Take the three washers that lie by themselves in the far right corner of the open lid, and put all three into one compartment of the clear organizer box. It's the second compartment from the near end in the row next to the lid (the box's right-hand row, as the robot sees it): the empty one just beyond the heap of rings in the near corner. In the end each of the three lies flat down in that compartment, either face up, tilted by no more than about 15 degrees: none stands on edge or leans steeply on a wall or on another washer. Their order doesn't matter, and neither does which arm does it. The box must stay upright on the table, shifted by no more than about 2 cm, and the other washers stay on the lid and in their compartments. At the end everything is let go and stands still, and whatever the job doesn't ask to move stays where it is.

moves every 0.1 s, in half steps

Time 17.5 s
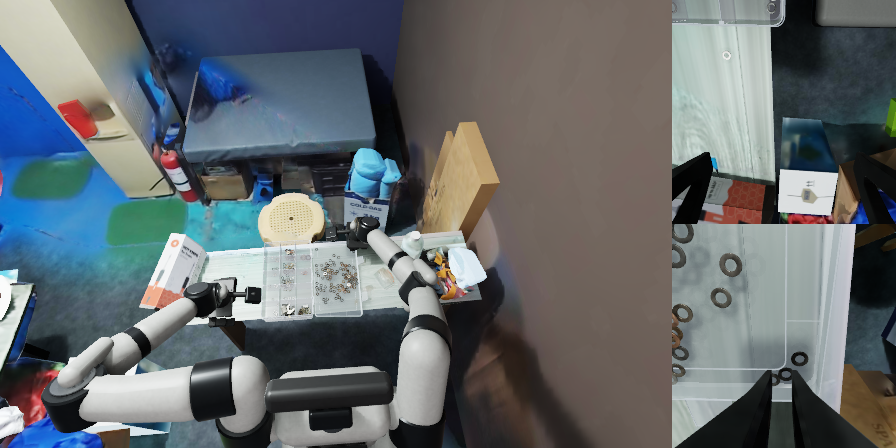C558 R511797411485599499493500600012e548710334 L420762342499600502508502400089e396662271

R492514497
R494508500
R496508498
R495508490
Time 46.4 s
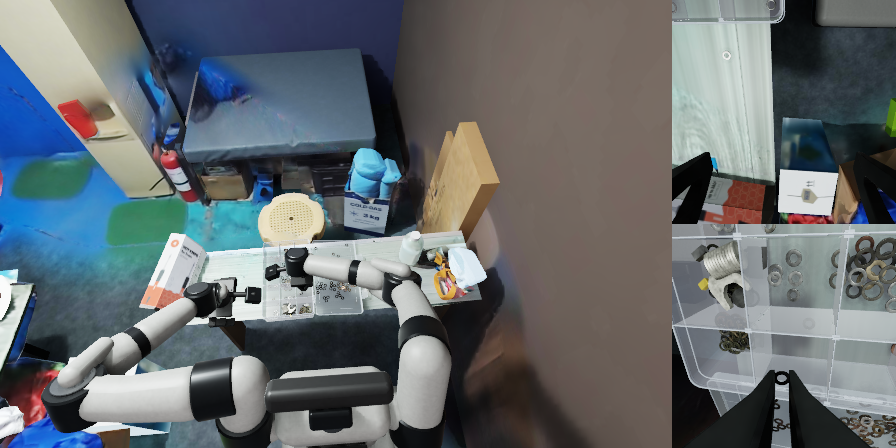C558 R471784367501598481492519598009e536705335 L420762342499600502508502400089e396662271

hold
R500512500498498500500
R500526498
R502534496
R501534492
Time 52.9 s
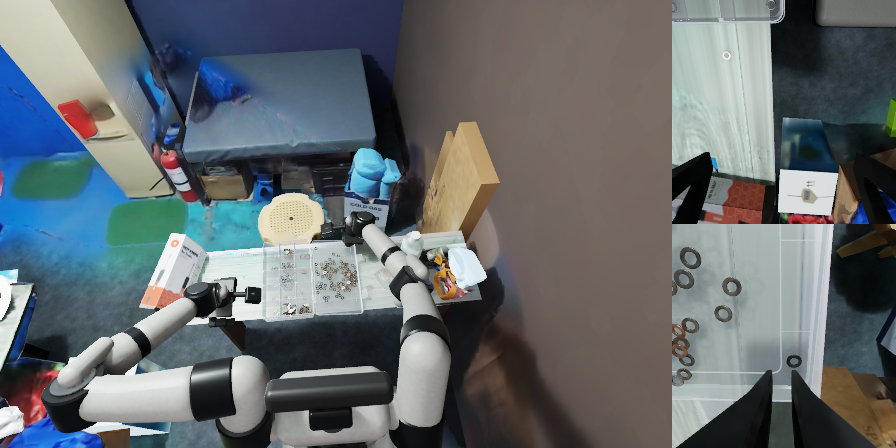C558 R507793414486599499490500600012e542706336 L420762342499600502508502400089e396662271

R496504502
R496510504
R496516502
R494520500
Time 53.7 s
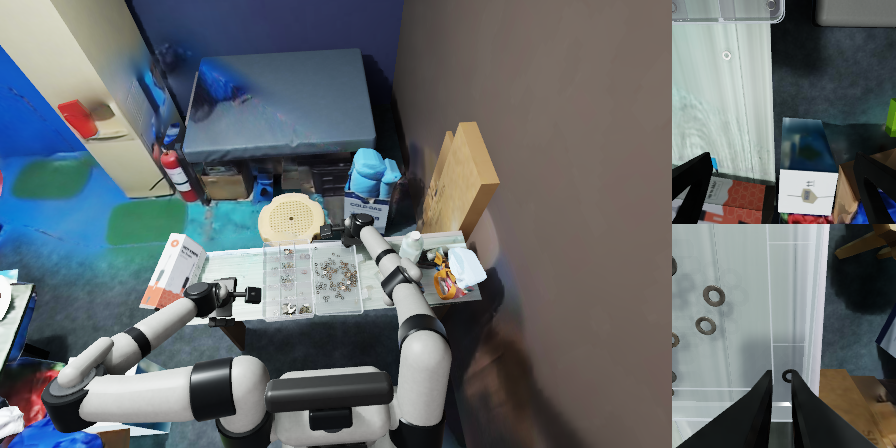C558 R507797415485599499491499600012e538708336 L420762342499600502508502400089e396662271

R499504492
R497504486
R498506478
R506506478
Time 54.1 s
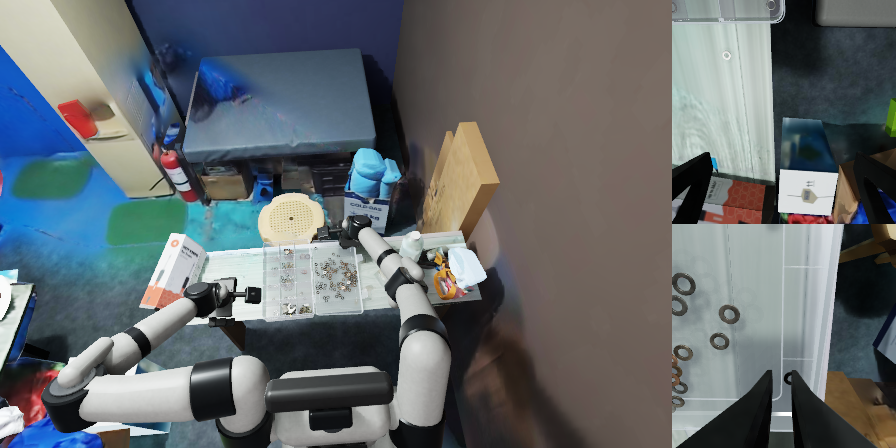C558 R504797413485599500489498599012e540708336 L420762342499600502508502400089e396662271

R512508477
R512506477
R512508477
R509508481
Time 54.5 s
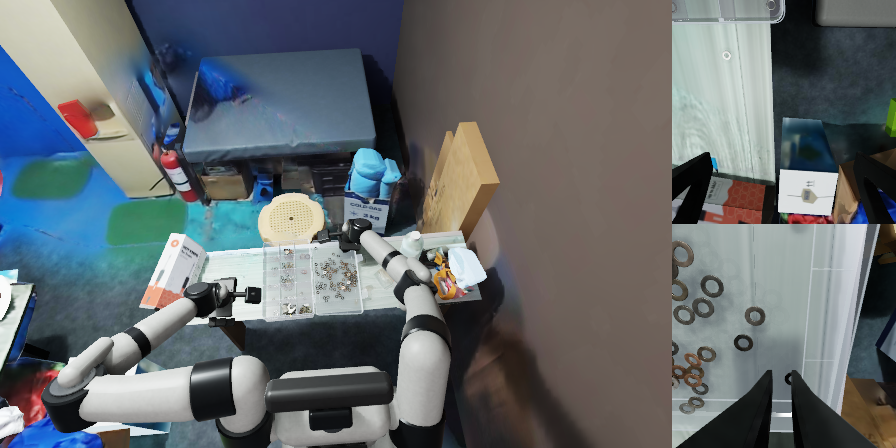C558 R504797409485599500489498599012e545708335 L420762342499600502508502400089e396662271

R511494487
R513482491
R514472499498500500506
R516466507500500500506
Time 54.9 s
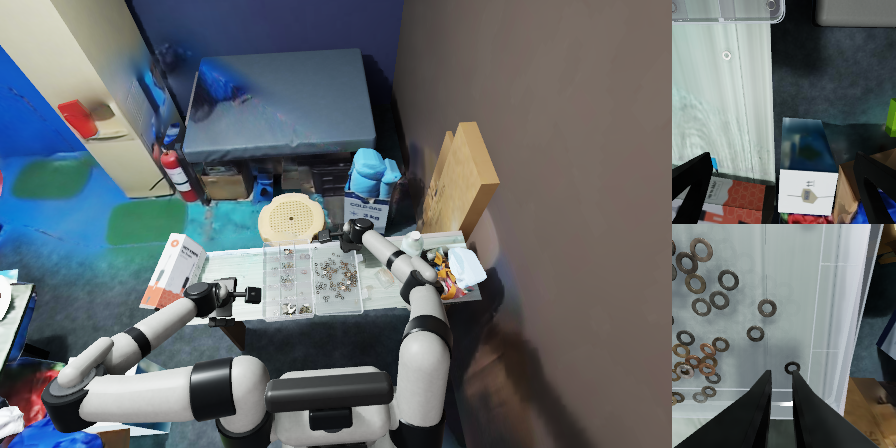C558 R505793409484599500489498599015e548707334 L420762342499600502508502400089e396662271

R511468513498502500505
R509472515
R505490510
R494502506
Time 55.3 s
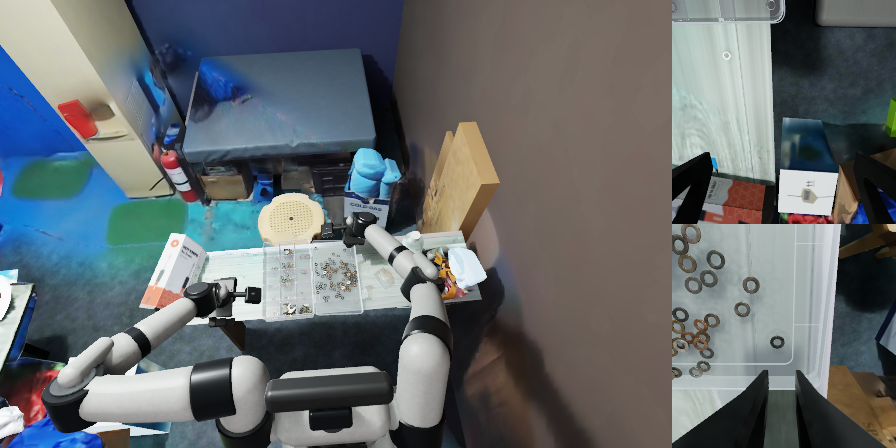C558 R507790411485599500491499600017e548705335 L420762342499600502508502400089e396662271

R492510499
R496512498
R500508498
R498508498
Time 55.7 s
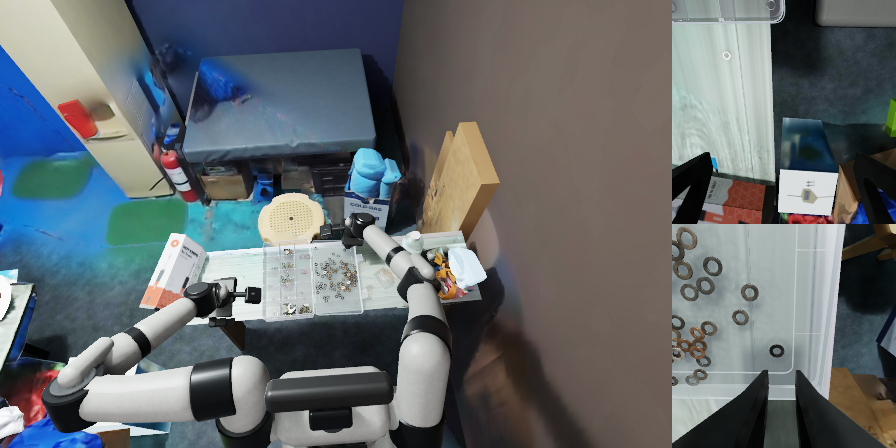C558 R507792411485599499490500600017e546706335 L420762342499600502508502400089e396662271

R496510498
R496510498
R498506500
hold
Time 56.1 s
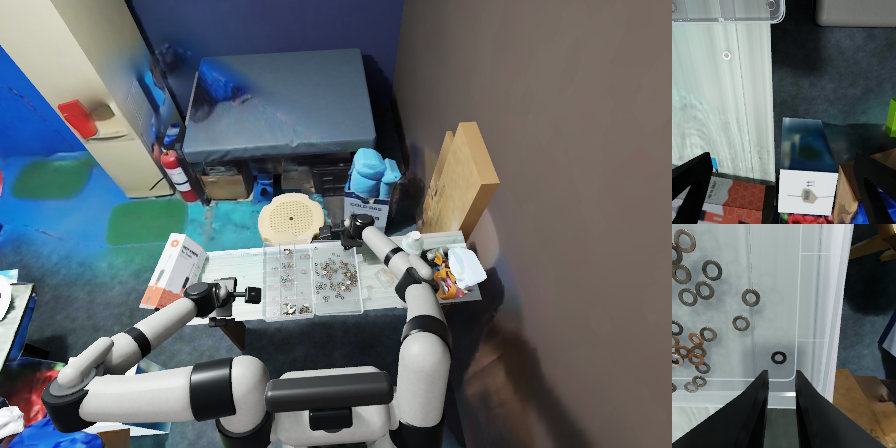C558 R506793411485599498490500600017e545706335 L420762342499600502508502400089e396662271

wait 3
R498500498
R494502494
R494506494
R498510494
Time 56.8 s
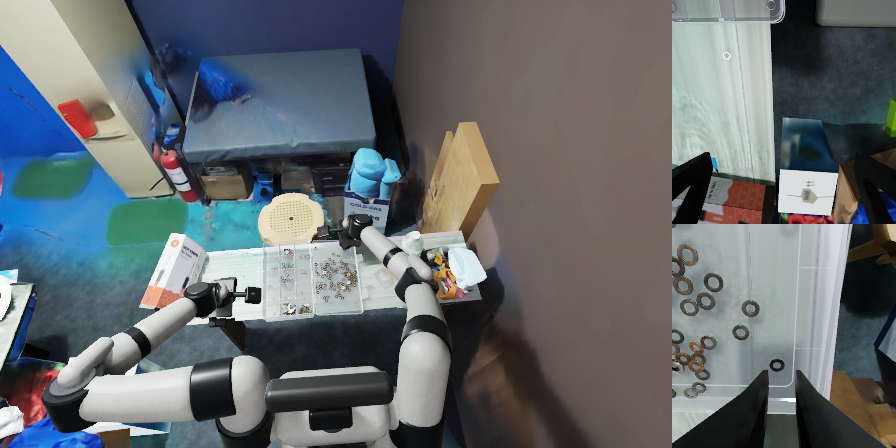C558 R504793411484599499489499599017e545706335 L420762342499600502508502400089e396662271

R502514496
R500516496
R496514498
R496508500
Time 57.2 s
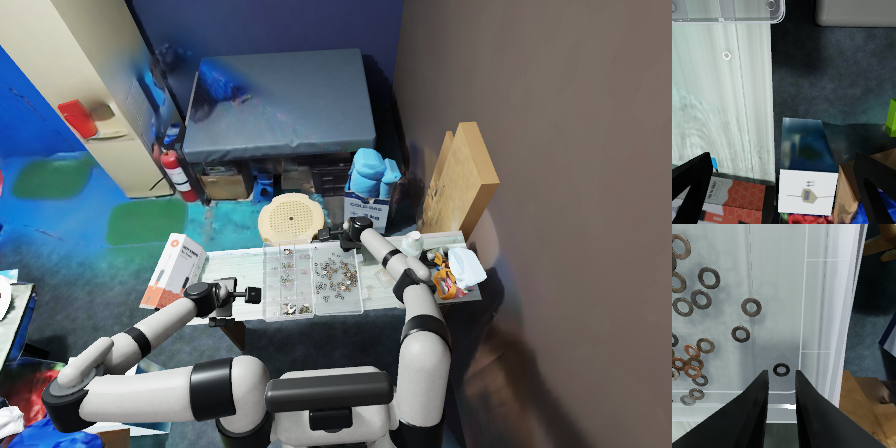C558 R505796410485599499490500600017e544708335 L420762342499600502508502400089e396662271

R498508500
R498510500
R498508498
R496506498
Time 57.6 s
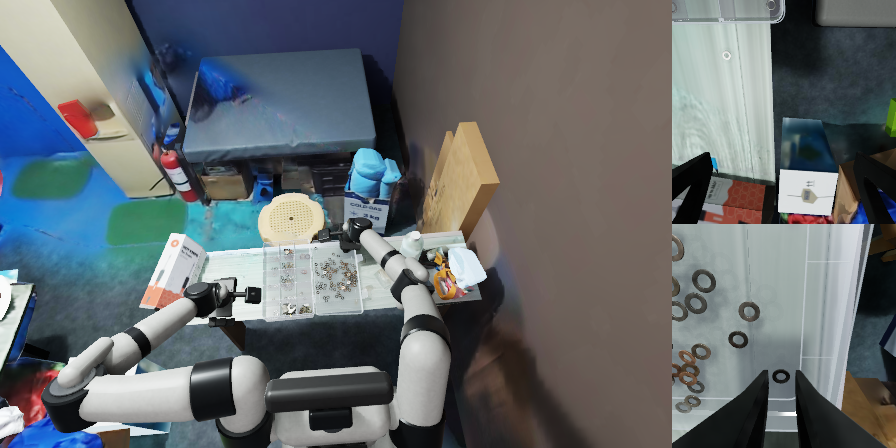C558 R505797410485599499490500600017e543708335 L420762342499600502508502400089e396662271

R498502500
R498502500500500500495
R498502498500500500495
R498502498500500500492
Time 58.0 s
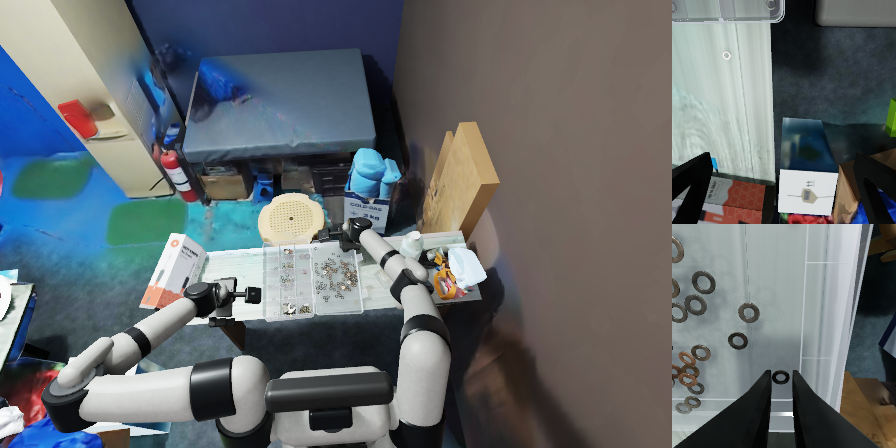C558 R505797410485599499490500600012e543708335 L420762342499600502508502400089e396662271

R500502498500500500493
R502502498500500500494
R502502500500500500495
R500502500500500500495
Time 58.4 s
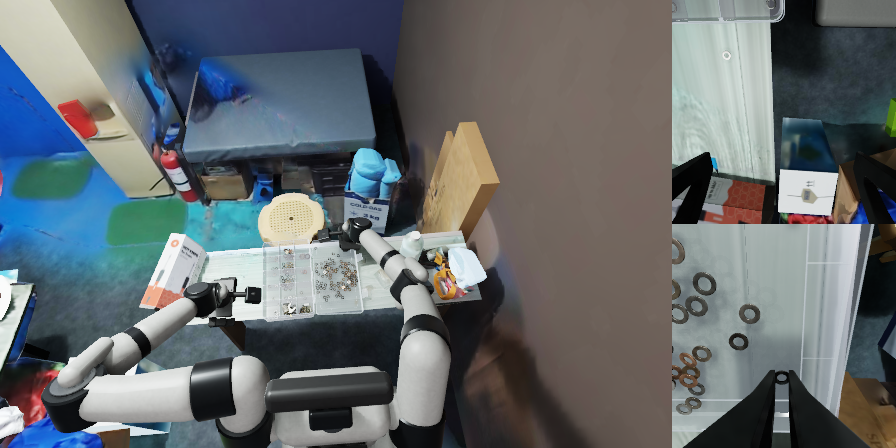C558 R505797411485599499490499600008e543708335 L420762342499600502508502400089e396662271

R500502498500500500495
R500502498500500500505
hold
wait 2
R502490498
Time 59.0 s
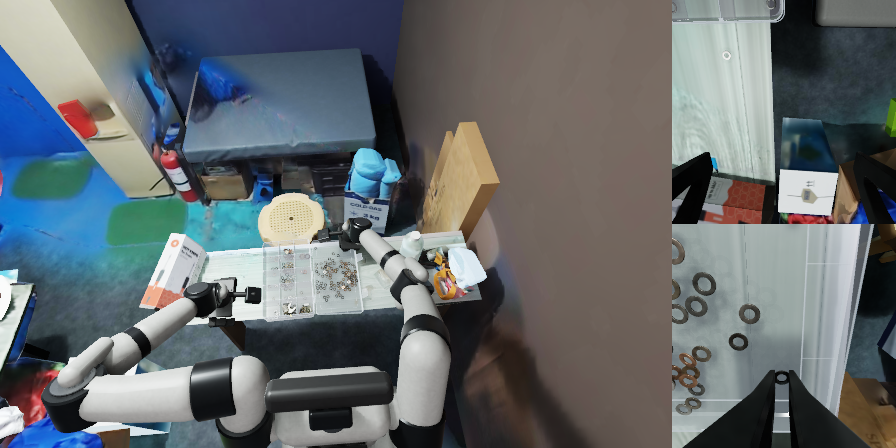C558 R504797411485599499490499600009e543708335 L420762342499600502508502400089e396662271

R504478498
R506460500
R516446505
R497436484503502492500
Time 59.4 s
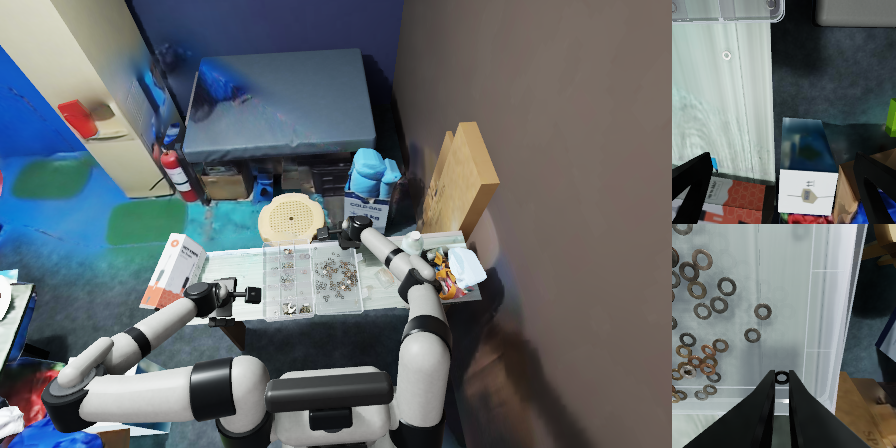C558 R504791409485599500490499599009e548706335 L420762342499600502508502400089e396662271

R477436460505502486500
R462452447507500486500
R459468451509500487500
R465478453509502487500
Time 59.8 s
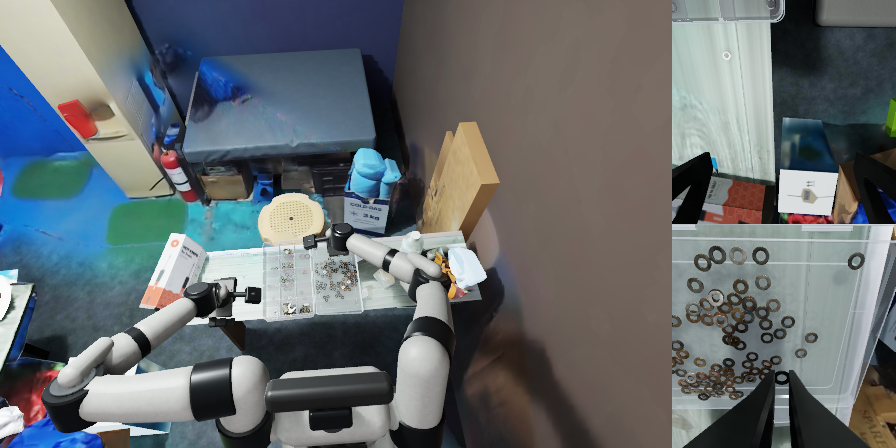C558 R496784399494600504489496599009e552702334 L420762342499600502508502400089e396662271

R480484473505502492500
R470482472505500492500
R464480463509500489500
R446480446509498487500
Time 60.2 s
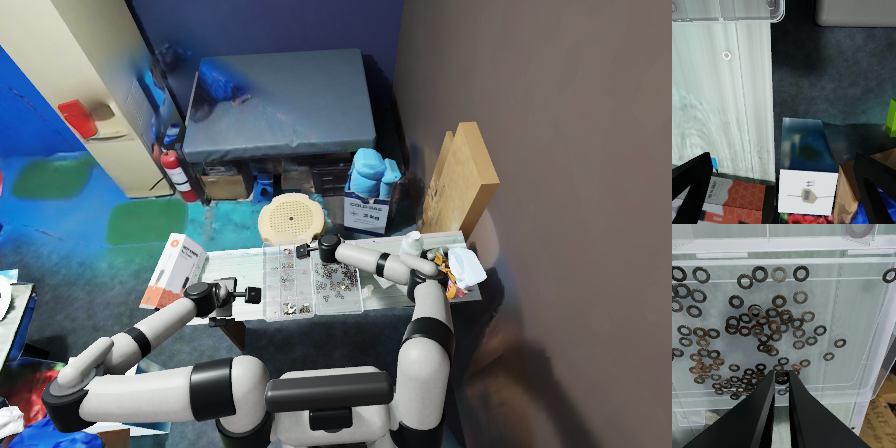C558 R492783389503600507490493599009e550701334 L420762342499600502508502400089e396662271

R454482467507496492500
R462480475507498492500
R464480469511502487500
R449482452511500485500
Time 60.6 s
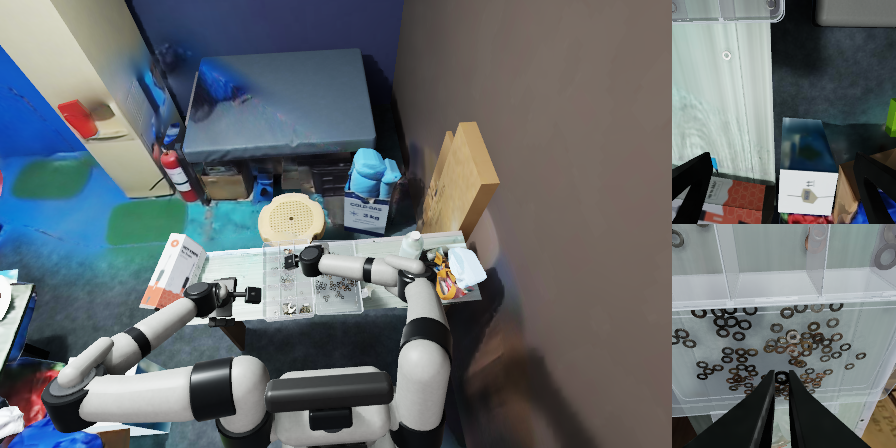C558 R485782381512599511490490599009e543700335 L420762342499600502508502400089e396662271

R448482466506496494500
R456482475506498496500
R468486474506502494500
R462490467504500494500
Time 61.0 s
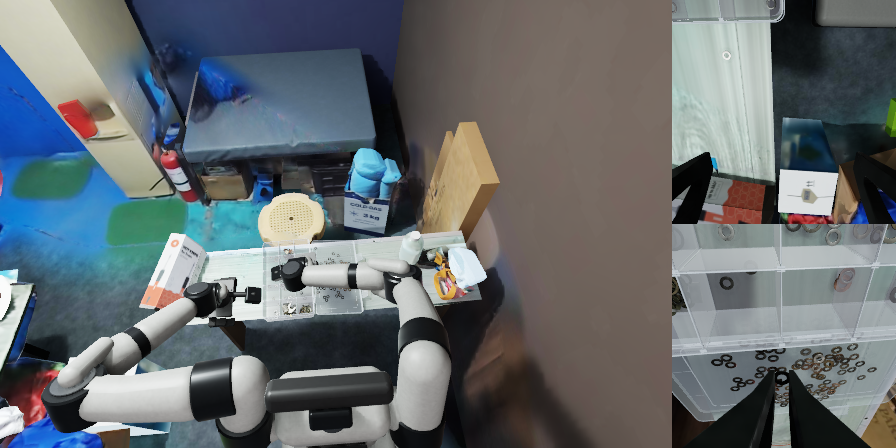C558 R477780374516598514489487599009e536700335 L420762342499600502508502400089e396662271

R458488471504496496500
R479490486
R489500491
R488504493
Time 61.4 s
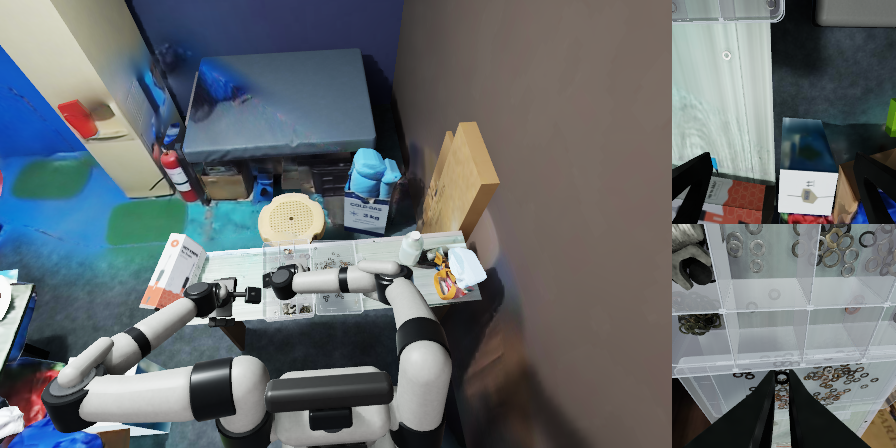C558 R472780370517597515487487598009e532701335 L420762342499600502508502400089e396662271

R489506491
R485504491
R488502497
R492500497
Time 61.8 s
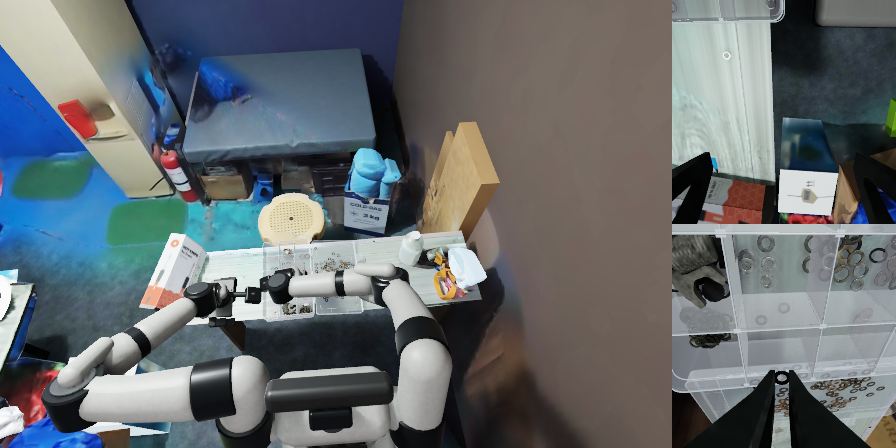C558 R470782367517597515487487598009e530703334 L420762342499600502508502400089e396662271

R498502500
R500506506
R501508508
R502504506e496492502
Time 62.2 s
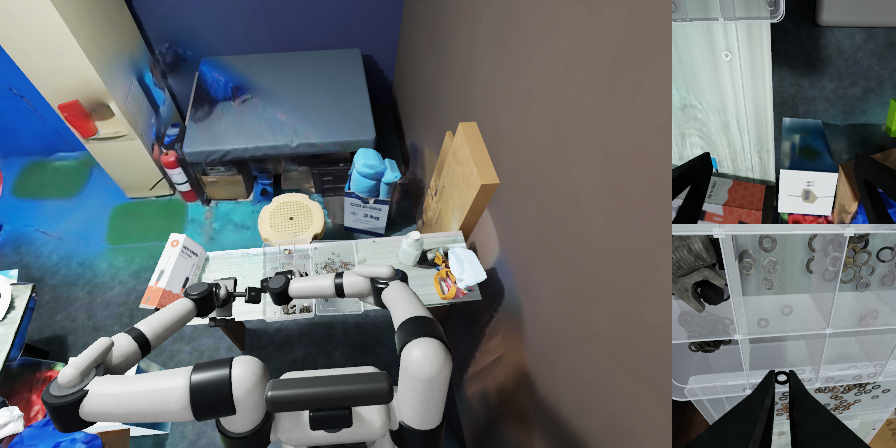C558 R471783367517597516488486598009e529704334 L420762342499600502508502400089e396662271

R498498506e496488502
R498496504
R496494504
R498494504
R498494504
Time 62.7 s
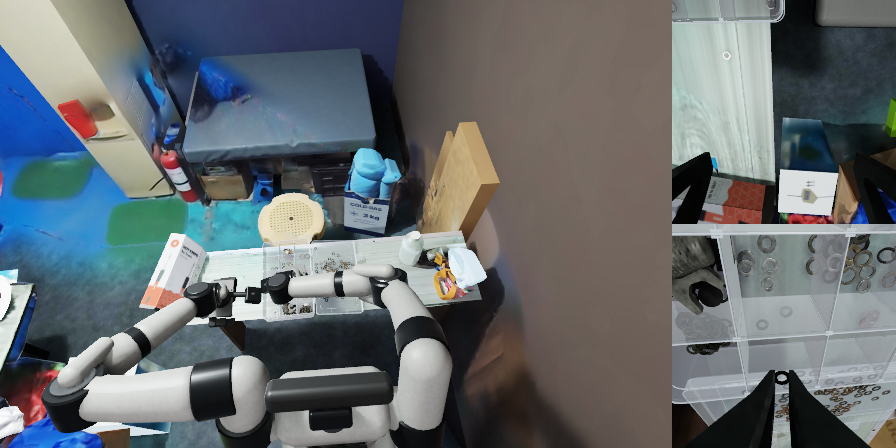C558 R471784367517597516488486598009e529703334 L420762342499600502508502400089e396662271

R498494504
R498498502
hold
hold
R502514504
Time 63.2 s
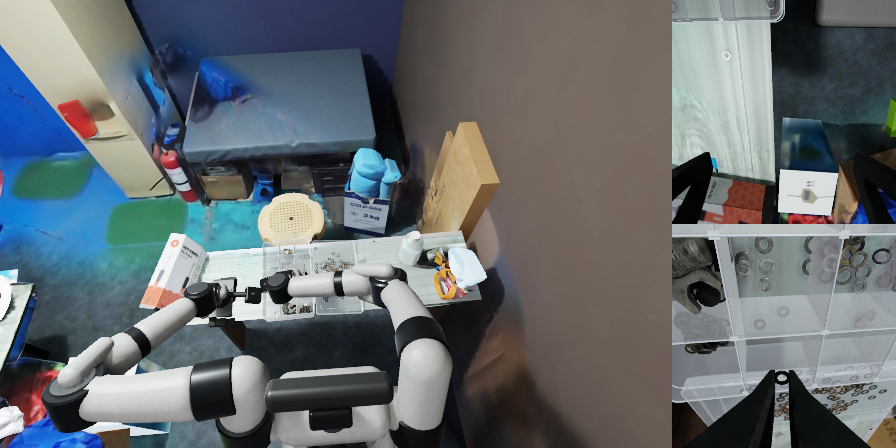C558 R470783368517597517487485598009e529703334 L420762342499600502508502400089e396662271

R506528506
R508536507
R506534504
R504522504
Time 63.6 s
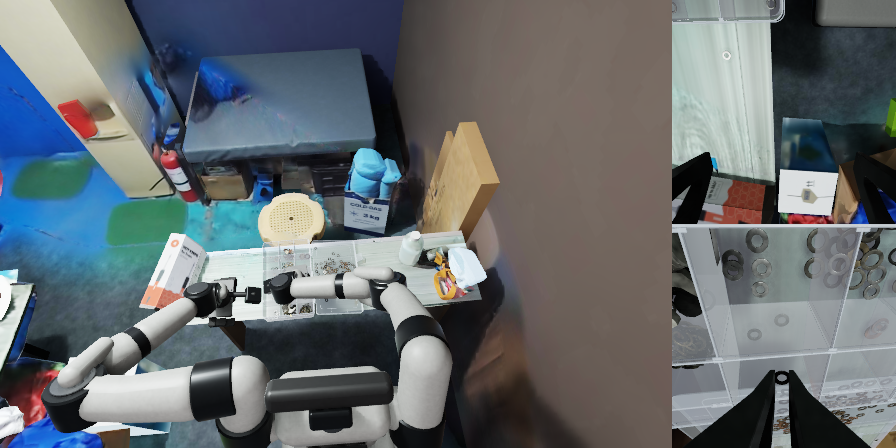C558 R472789369518597516488486598009e529706333 L420762342499600502508502400089e396662271

R500518502
R500516504
R502516502
R500510502
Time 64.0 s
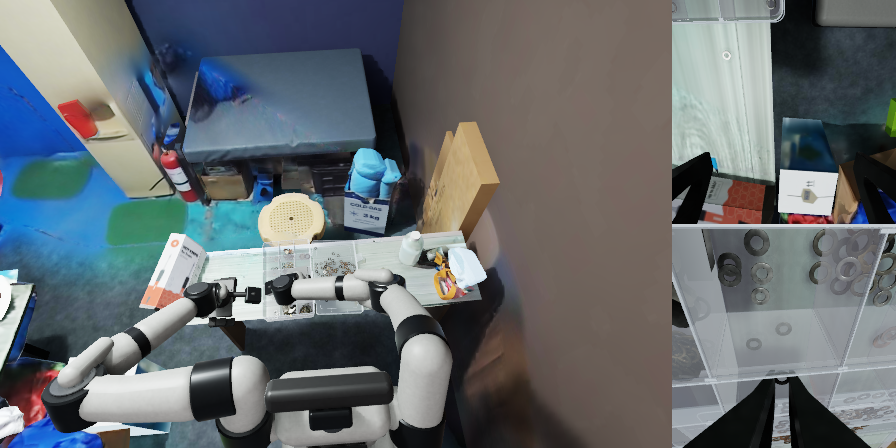C558 R472792369518597516487487598009e529708333 L420762342499600502508502400089e396662271

R500508502
R500510504
R500508504
R500506504e498494502
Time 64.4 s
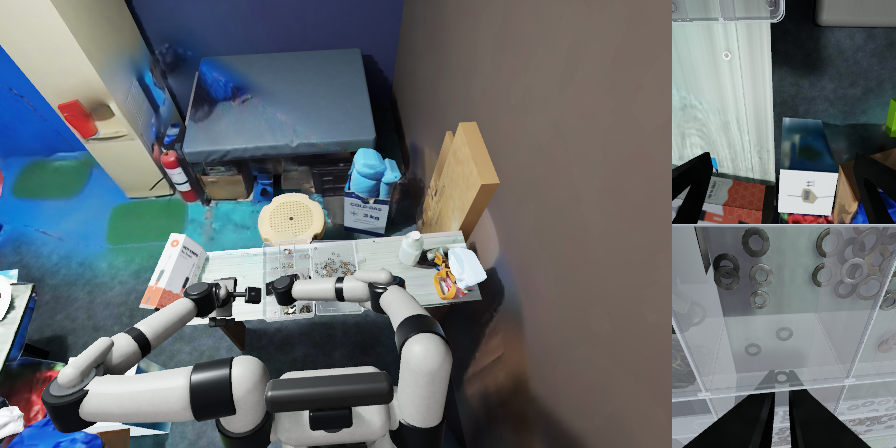C558 R473794370517597516487486598009e528709332 L420762342499600502508502400089e396662271

R498506504e498494502
R500506500
R502504500
R500502500500498500514
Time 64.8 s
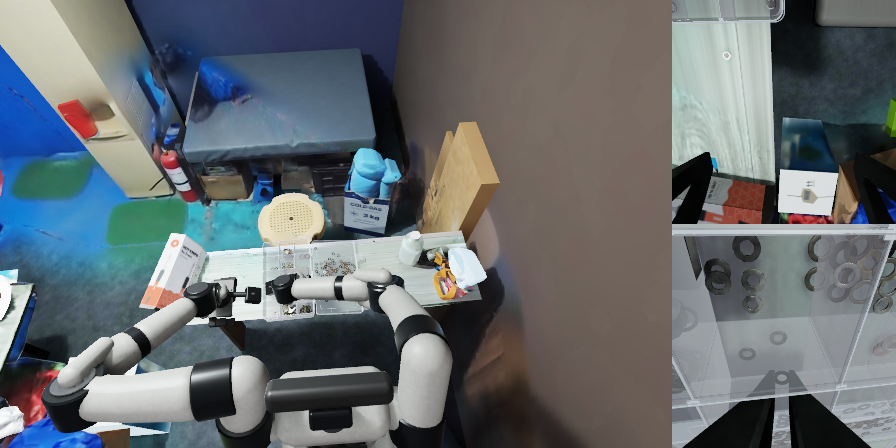C558 R472795370517597516487486598010e528708333 L420762342499600502508502400089e396662271

R502502500500498500509
R502502498500500500506
R504502498
hold
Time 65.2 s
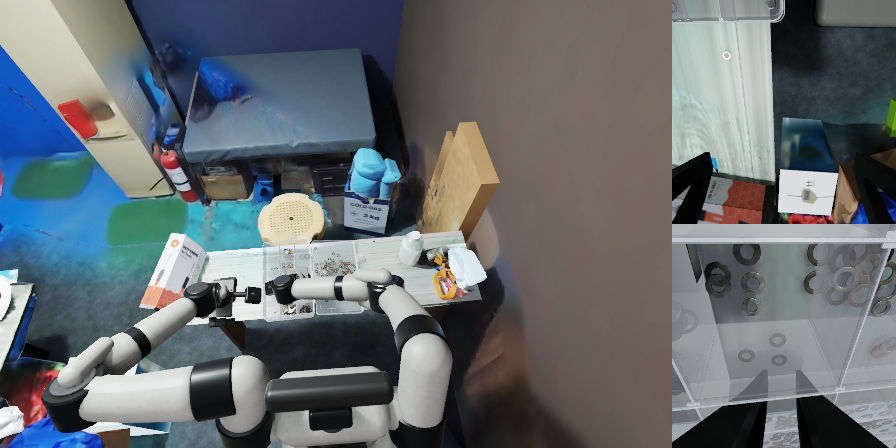C558 R472795370516597517487485598018e528708333 L420762342499600502508502400089e396662271

hold
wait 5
R498484498
R494468494
R492454493
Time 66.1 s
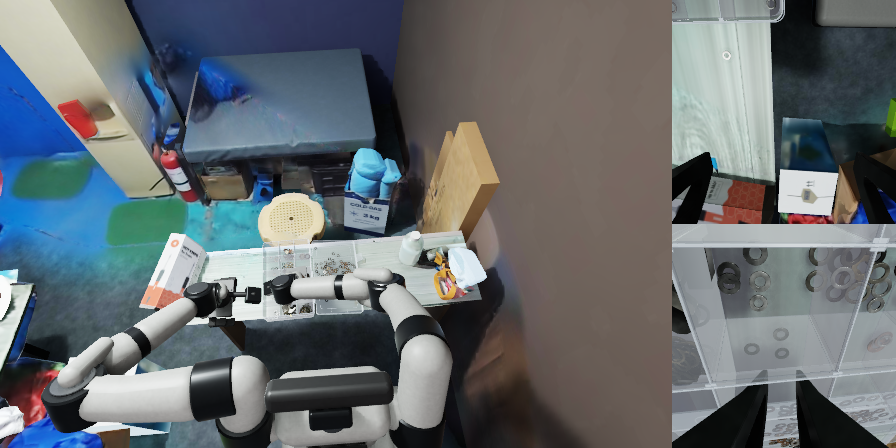C558 R471791369516597517486485598018e528706333 L420762342499600502508502400089e396662271

R492448493
R499436492
R503420492
R530428500491502509500
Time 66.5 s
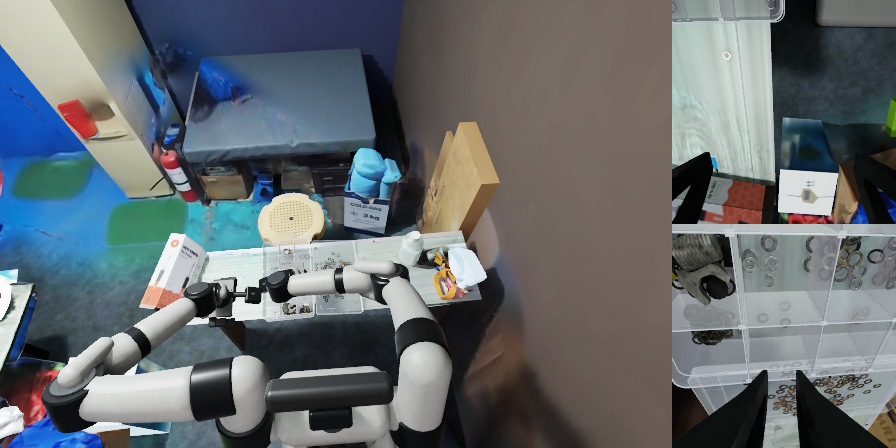C558 R470778366515598516485486598018e531699335 L420762342499600502508502400089e396662271

R557442510483504517500
R571468519483506515500
R557484516489504507500
R530492504491500507500e536478497
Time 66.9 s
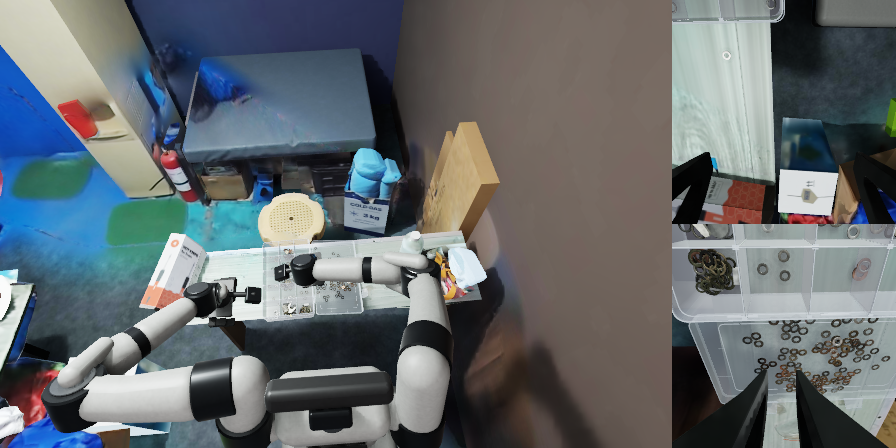C558 R481773368507600506489495599018e546693335 L420762342499600502508502400089e396662271

R514490499491500507500e524478498
R513486511498502506500
R511490511
R506494502498500504500
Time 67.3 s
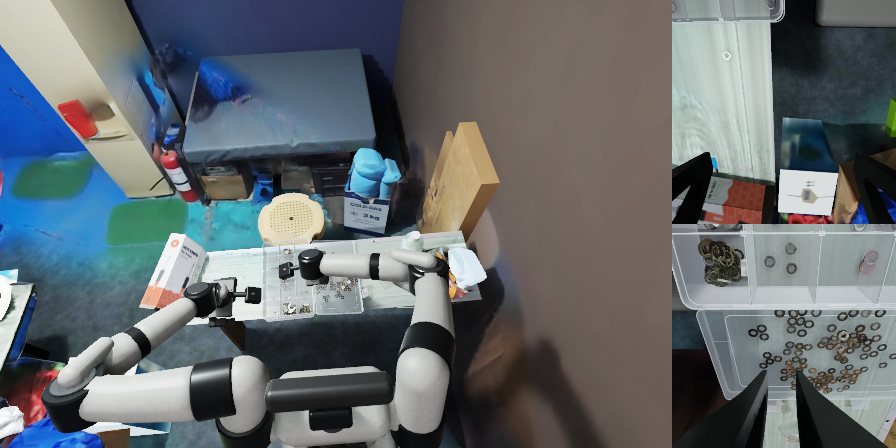C558 R484771369504600503489497599018e549691335 L420762342499600502508502400089e396662271

R504494500
R508492505496500504500
R510492505
R510490505496502504500
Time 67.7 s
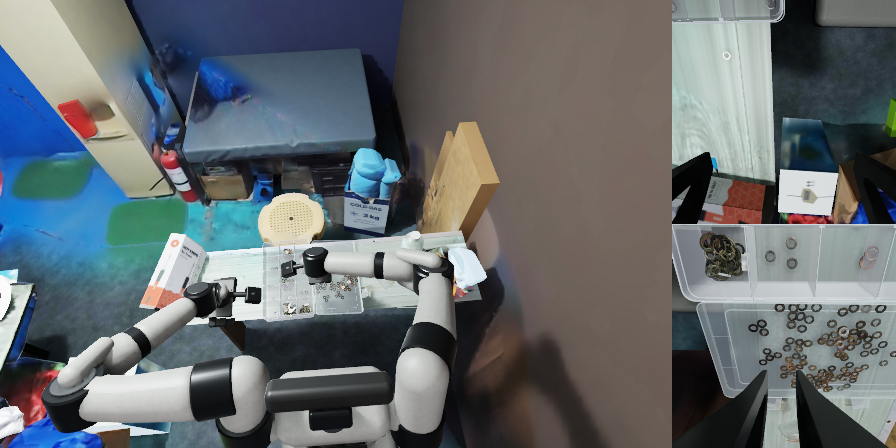C558 R485771369502600502489499599018e552690335 L420762342499600502508502400089e396662271

R504494502
R500496500
hold
R496498500
hold
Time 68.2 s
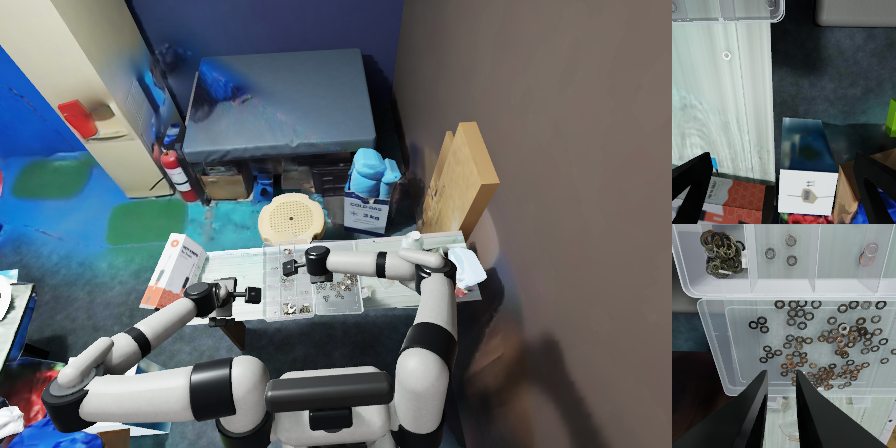C558 R486770369501600501490499599018e553690334 L420762342499600502508502400089e396662271

hold
R496496500
hold
hold
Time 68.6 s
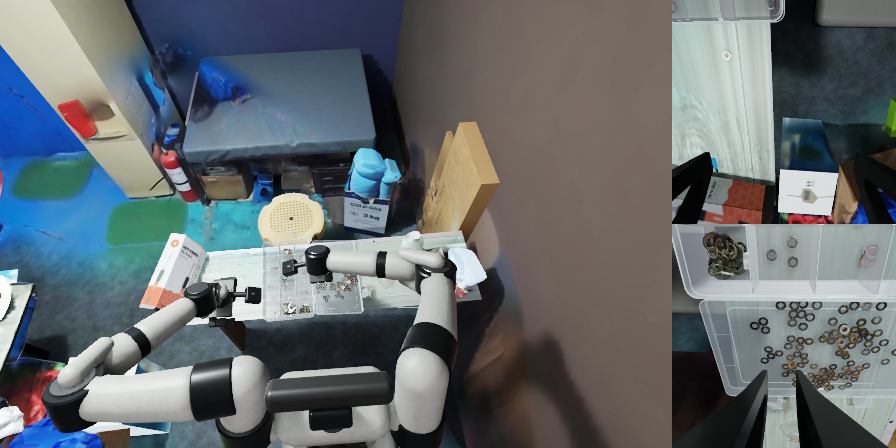C558 R486770369501600500490500599018e553690334 L420762342499600502508502400089e396662271

hold
hold
hold
hold
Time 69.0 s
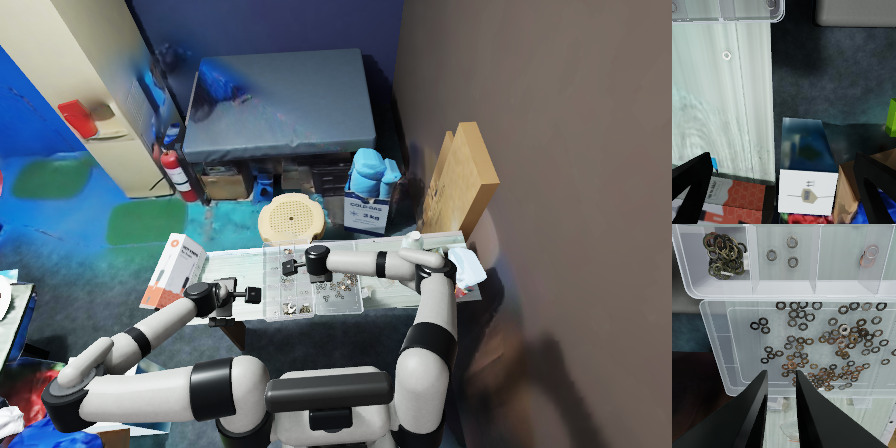C558 R486770369501600500490500599018e553690334 L420762342499600502508502400089e396662271

hold
hold
hold
hold
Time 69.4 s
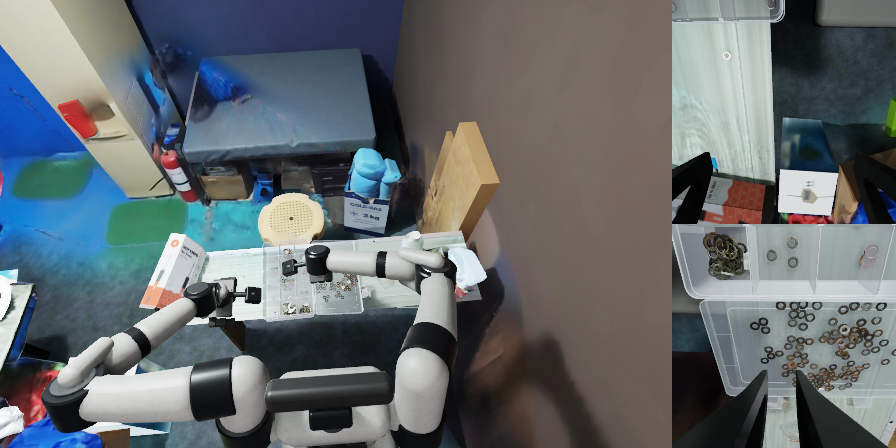C558 R486770369501600500490500599018e553690334 L420762342499600502508502400089e396662271

hold
hold
hold
hold
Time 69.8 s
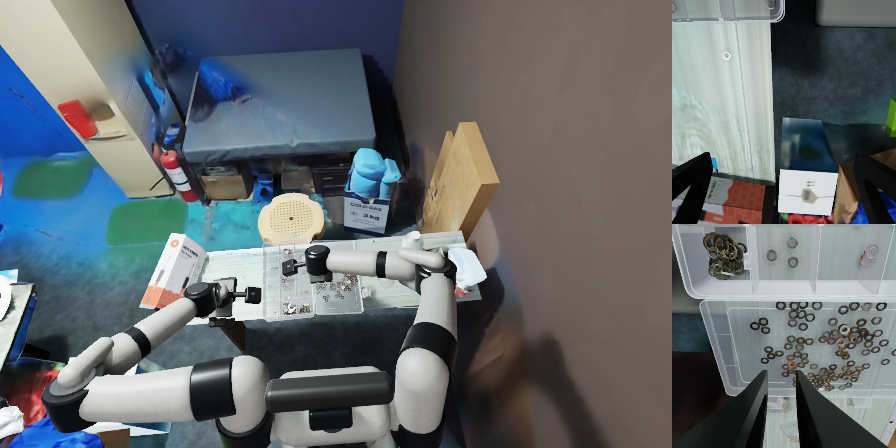C558 R486770369501600500490500599018e553690334 L420762342499600502508502400089e396662271

done
